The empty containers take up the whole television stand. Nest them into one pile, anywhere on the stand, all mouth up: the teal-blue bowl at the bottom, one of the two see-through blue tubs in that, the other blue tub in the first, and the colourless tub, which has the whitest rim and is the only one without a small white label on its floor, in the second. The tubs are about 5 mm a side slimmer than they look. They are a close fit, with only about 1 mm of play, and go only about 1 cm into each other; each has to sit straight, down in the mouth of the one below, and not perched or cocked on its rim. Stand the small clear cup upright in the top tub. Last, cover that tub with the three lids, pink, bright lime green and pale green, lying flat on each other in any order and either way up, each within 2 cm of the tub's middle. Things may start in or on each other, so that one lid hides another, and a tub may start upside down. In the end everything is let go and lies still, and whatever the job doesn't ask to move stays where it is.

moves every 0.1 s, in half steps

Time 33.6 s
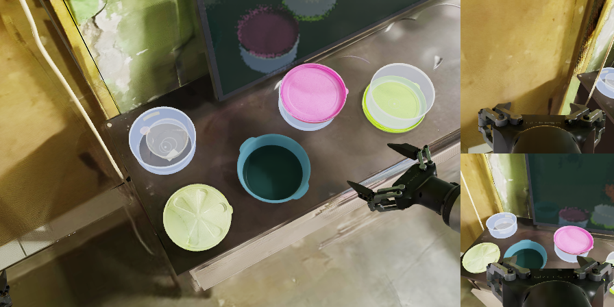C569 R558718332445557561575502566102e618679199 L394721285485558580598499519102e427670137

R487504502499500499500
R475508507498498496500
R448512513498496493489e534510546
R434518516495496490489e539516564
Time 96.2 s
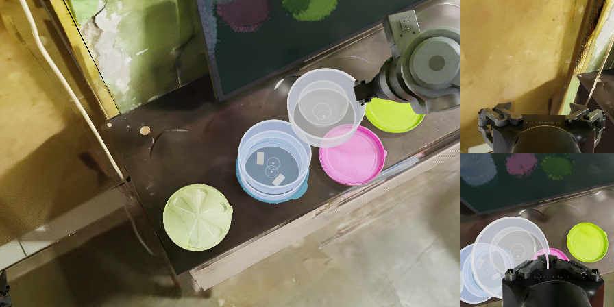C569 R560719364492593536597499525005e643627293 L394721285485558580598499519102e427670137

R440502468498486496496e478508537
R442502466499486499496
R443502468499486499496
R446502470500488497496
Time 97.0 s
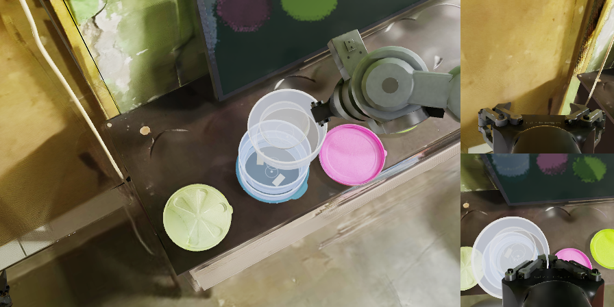C569 R541718355489593535592496539005e635627306 L394721285485558580598499519102e427670137

R479516484
R485516487499496499496
R489514488
R492510491
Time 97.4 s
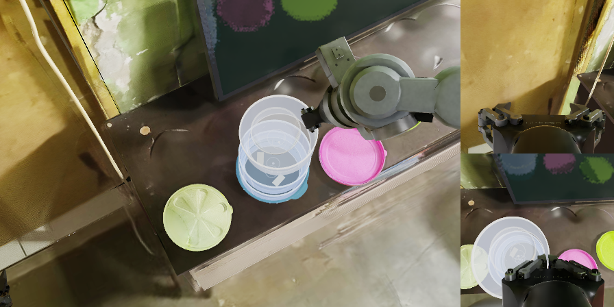C569 R536720353488593534591496542005e632627309 L394721285485558580598499519102e427670137

R498512493499498499496
R501516493
R501518493e493492507
R500518494e492490509
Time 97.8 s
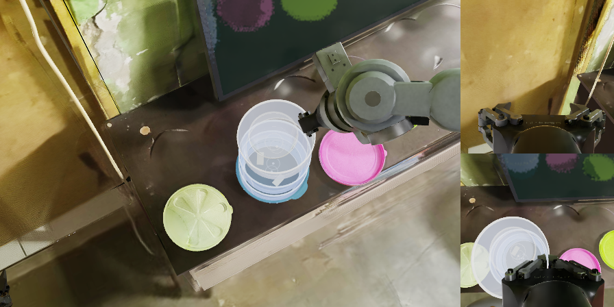C569 R535723352488593534590496543005e631627310 L394721285485558580598499519102e427670137

R503510500
R504506498
R504504498
R504504498
R503504497
R503504497
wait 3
R499504499501500496496
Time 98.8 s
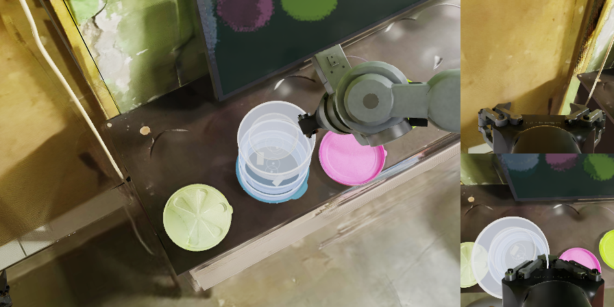C569 R536724352488593534590496543005e630626310 L394721285485558580598499519102e427670137

R494508497501500493496
R493506493
R499508499
R500512500
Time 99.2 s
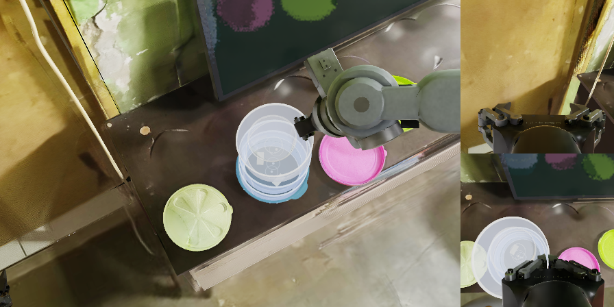C569 R535725352491593534590493543005e628626313 L394721285485558580598499519102e427670137

R500514500
R497508497
R493506496
R494508497499498504496
